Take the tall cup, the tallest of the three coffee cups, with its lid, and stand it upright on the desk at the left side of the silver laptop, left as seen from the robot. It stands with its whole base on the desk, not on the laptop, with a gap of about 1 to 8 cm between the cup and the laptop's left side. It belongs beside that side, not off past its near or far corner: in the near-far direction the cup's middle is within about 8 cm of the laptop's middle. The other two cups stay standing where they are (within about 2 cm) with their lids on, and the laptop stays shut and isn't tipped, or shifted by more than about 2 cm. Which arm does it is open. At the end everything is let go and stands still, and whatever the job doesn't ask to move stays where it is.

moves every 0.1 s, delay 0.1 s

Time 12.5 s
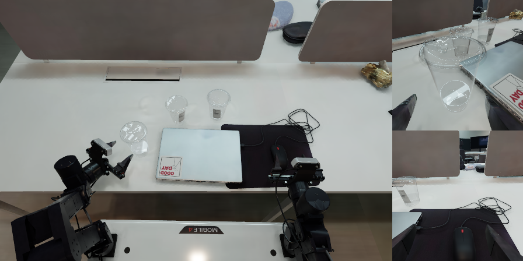C557 R582673343500507600600503499088 L439683355558523579581500441086

L499500493
L501501495
L502502497
L502502498
L502502498
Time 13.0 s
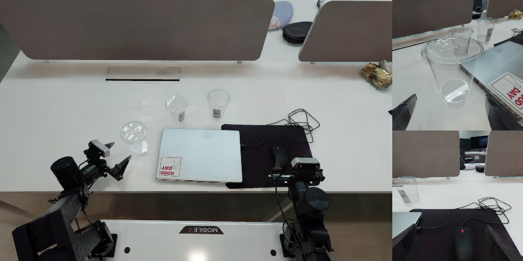C557 R582673343500507600600503499088 L438682354558523578581500441086

L502502498
L502502498
L502502498
L502502498
L501501498
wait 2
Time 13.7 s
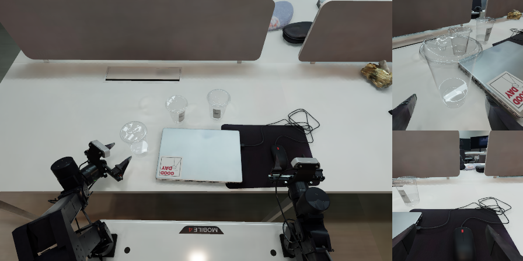C557 R582673343500507600600503499088 L438683353559523578580498440086

hold
hold
hold
hold
hold
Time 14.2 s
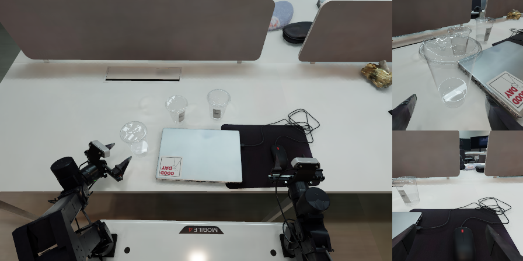C557 R582673343500507600600503499088 L438683353559523577580498440086

hold
hold
hold
hold
hold
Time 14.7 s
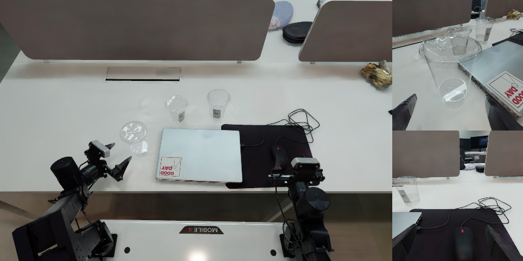C557 R582673343500507600600503499088 L438683353559523577580498440086

hold
hold
hold
hold
hold
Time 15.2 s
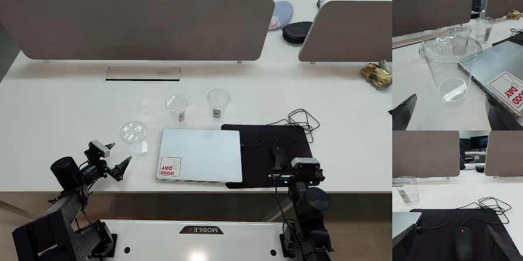C557 R582673343500507600600503499088 L438683353559523577580498440086

done
